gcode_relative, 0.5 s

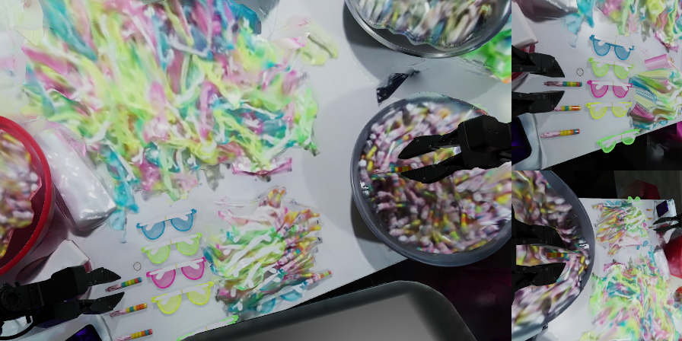R 281 -336 126, 11 59 -80, 98 -17 0, 28. L 206 290 19, 2 -44 -90, -100 -5 0, 27. Camera 152 4 959, 23 -6 -97, -26 -97 0

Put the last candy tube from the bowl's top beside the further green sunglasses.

T1 G91 G1 X-0.6 Y0.6 Z-14.0 A0.0 B0.0 C-1.1 S25.9
T2 G91 G1 X0.0 Y-0.6 Z0.9 A0.0 B0.0 C0.0 S28.5
